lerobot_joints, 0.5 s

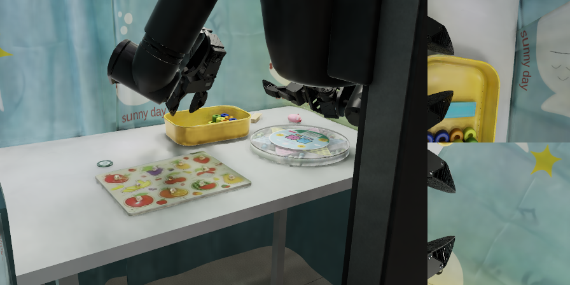R joints 16 -18 11 -94 20 -19 -23, 483 -237 165, 99 3 12, -4 -86 51, 64. L joints -25 23 -40 -104 84 43 74, 488 76 91, 59 1 -81, 2 -100 0, 53. Camera -656 650 465, 81 -48 -34, -51 -86 0
{"right_j1.pos": 16.3, "right_j2.pos": -18.0, "right_j3.pos": 10.7, "right_j4.pos": -93.9, "right_j5.pos": 20.3, "right_j6.pos": -18.8, "right_j7.pos": -23.1, "right_grip.pos": 69, "left_j1.pos": -24.6, "left_j2.pos": 23.2, "left_j3.pos": -40.0, "left_j4.pos": -104.5, "left_j5.pos": 84.3, "left_j6.pos": 42.9, "left_j7.pos": 73.8, "left_grip.pos": 57}

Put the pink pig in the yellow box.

{"right_j1.pos": 22.9, "right_j2.pos": -19.5, "right_j3.pos": 13.7, "right_j4.pos": -113.9, "right_j5.pos": 34.8, "right_j6.pos": 12.2, "right_j7.pos": -18.4, "right_grip.pos": 63, "left_j1.pos": -13.9, "left_j2.pos": 32.5, "left_j3.pos": -33.8, "left_j4.pos": -113.6, "left_j5.pos": 81.6, "left_j6.pos": 38.7, "left_j7.pos": 71.0, "left_grip.pos": 68}
